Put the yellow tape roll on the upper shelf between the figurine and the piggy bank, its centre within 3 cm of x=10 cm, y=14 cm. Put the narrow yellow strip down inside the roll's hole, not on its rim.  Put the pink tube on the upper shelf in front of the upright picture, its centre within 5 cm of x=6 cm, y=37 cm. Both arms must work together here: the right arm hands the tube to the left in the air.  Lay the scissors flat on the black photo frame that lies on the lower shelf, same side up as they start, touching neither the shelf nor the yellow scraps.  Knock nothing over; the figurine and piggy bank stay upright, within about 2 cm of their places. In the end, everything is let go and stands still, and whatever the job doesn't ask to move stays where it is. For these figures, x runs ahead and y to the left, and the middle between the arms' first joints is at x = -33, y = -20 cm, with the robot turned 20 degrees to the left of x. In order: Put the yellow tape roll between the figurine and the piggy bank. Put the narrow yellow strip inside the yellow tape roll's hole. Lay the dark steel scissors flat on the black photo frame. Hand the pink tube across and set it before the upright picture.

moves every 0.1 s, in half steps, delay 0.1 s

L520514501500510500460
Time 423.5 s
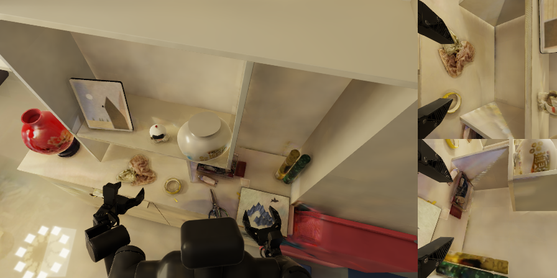C561 R554769319482526595598501518103e571718180 L416771342520559578597501475104e430761223

L542530503500518500460
L556546498498522498460
L560550498498524498460e478484471
L558548498498524498460e466482474
L552548495498524502466
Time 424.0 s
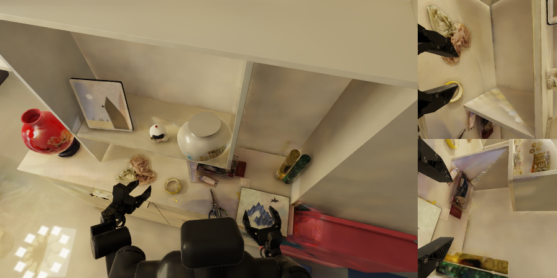C561 R554769319482526595598501518103e571718180 L428778344534557575591500459053e429760219

L556550498498526500478
L560550498498526500491
L560550498498526500500e458488503
L562548498498526498500e455488509
L556550498498526500500
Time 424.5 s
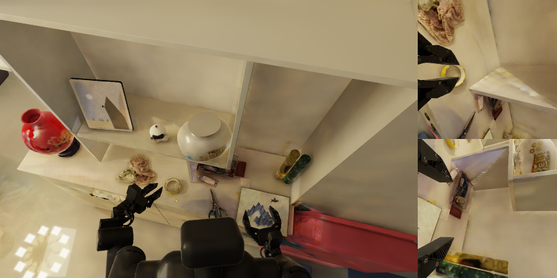C561 R554769319482526595598501518103e571718180 L444790344551557564578500437025e421757219

L554550503500524500500
L546544507500518500500
L538538506498514500500
L532530506500512500500
L520518505500508500500
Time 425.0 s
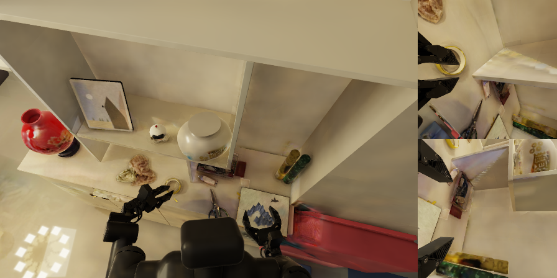C561 R554769319482526595598501518103e571718180 L455800344560557556568500427025e417757223

L512518505
L508518507
L508518507
L506514506
L506510506
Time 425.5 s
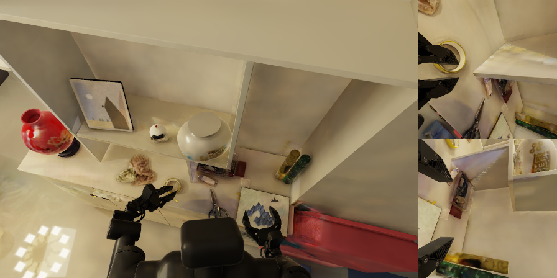C561 R554769319482526595598501518103e571718180 L458805345562557554566499425025e417758225

L504510506
L506508504
L504510504
L506510504
L502506504
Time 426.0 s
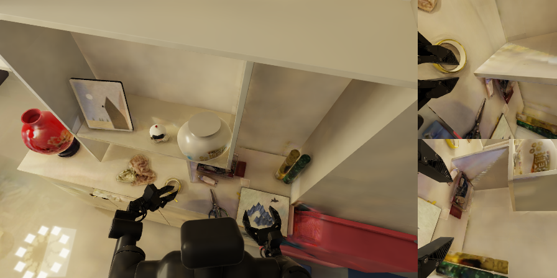C561 R554769319482526595598501518103e571718180 L459807346562557554566499425025e418759226

hold
hold
hold
L508508507
L511518511
L513520511
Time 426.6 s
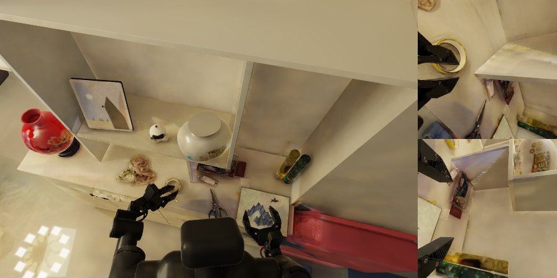C561 R554769319482526595598501518103e571718180 L460809347562557554566499425025e418759227

L508510507
L508506505
L508508507502500502500
L508510507
L506510504e492498507
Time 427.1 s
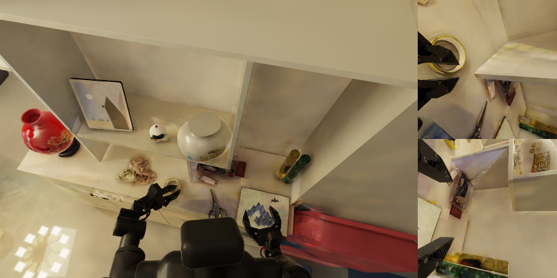C561 R554769319482526595598501518103e571718180 L461812349561558554566500425025e419760229

L506508504e490498507
L504510502
L506508504
L504504502
hold
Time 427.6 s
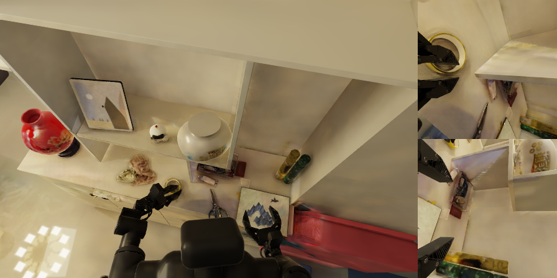C561 R554769319482526595598501518103e571718180 L463814350561558554566500425025e419760230

hold
hold
L500500500500500500475
L500500500500500500475
L500500500500500500483
L500500500500500500490
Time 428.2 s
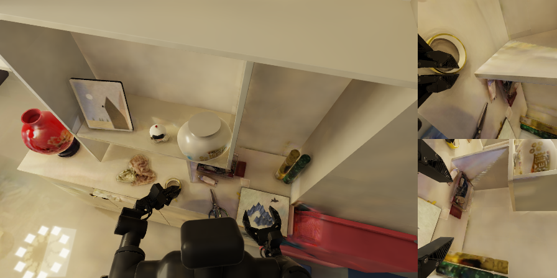C561 R554769319482526595598501518103e571718180 L463814350561557554566500425011e418760230

L500500500500500500490
L500500500500500500490
L498484500
L498468498
L494438496
L491420491
L494444496
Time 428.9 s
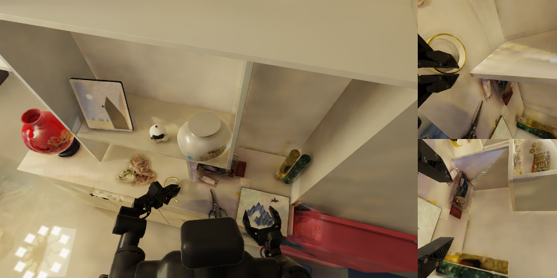C561 R554769319482526595598501518103e571718180 L462805349561558554566500425011e418760230

L498480498
L500502496
L500502496
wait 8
L491476487500504500490
L484454473
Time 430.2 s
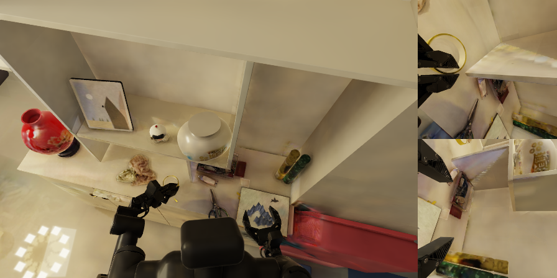C561 R554769319482526595598501518103e571718180 L462800348562557554566500425011e416758228

L472430462502506500490
L471414452500510500490
L465402460500510502490
L466394466502510502490
L469388480502510502490
